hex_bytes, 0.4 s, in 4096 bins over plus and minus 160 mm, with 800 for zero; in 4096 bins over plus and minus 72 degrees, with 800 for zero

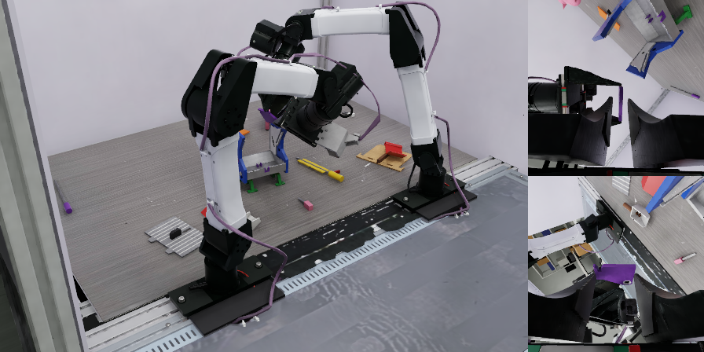R 17 519 1185, -46 61 -65, 37 80 48, 52. L 42 527 1162, -30 60 75, -45 60 -66, 22. Camera 745, 0 50 86, 100 0 0

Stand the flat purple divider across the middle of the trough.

8058077FB7FE801804CAD8008198087F78007FEFFF
